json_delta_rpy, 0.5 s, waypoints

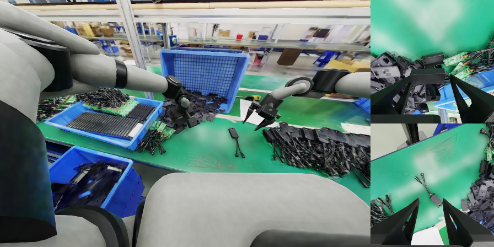R 374 -223 154, -18 34 -92, 62 77 16, 51. L 481 90 77, 15 15 -98, -54 84 5, 83. Base. Camera 62 61 482, 70 0 -72, 1 -100 0

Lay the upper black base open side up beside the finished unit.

{"right": {"position": {"x": -0.6, "y": 48.1, "z": 0.1}, "rotation": {"roll": 11.8, "pitch": 10.9, "yaw": -7.7}, "grip": 0.57}, "left": {"position": {"x": -28.4, "y": 12.9, "z": 48.7}, "rotation": {"roll": -13.0, "pitch": -0.4, "yaw": -6.8}, "grip": 0.46}}
